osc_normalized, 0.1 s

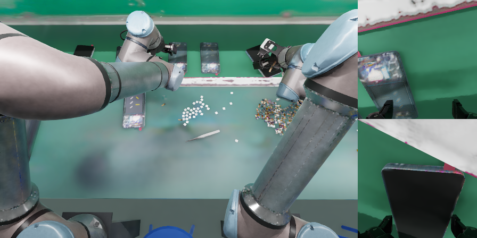R 719 -374 16, 61 15 -78, -40 91 -13, 88. L 728 84 59, 46 -13 -88, 22 98 -3, 87. Camera 73 0 780, 42 1 -91, 1 -100 -1

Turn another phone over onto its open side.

[0.003, -0.004, -0.001, 0.002, 0.003, 0.004, -1.00, 0.000, 0.000, 0.000, 0.000, 0.000, 0.000, -1.00]
